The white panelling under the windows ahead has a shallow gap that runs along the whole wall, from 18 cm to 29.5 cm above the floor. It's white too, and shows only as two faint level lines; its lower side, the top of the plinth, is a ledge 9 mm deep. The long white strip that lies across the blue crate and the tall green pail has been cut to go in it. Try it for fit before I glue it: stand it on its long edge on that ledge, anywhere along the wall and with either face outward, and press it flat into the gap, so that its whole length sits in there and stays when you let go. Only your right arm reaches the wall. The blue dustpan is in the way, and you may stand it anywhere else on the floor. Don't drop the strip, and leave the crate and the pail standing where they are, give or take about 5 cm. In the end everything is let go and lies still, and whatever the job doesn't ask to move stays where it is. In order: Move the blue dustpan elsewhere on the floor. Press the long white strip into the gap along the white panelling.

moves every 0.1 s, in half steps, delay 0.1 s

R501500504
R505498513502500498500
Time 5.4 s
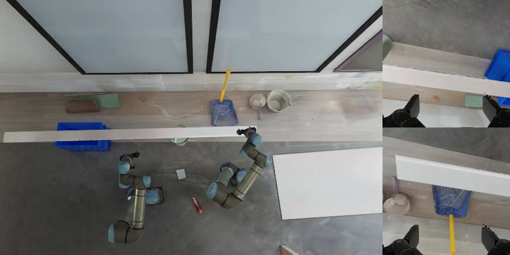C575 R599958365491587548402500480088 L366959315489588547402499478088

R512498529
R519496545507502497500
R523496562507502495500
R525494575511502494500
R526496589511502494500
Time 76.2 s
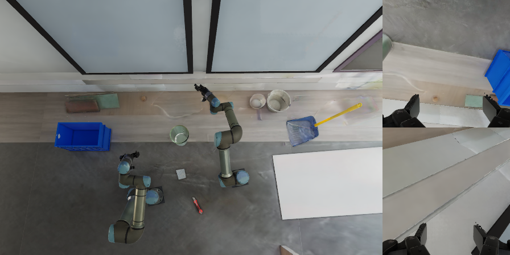C575 R503999488446537575427434481069 L366959315489588547402499478087

hold
hold
hold
hold
hold
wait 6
done
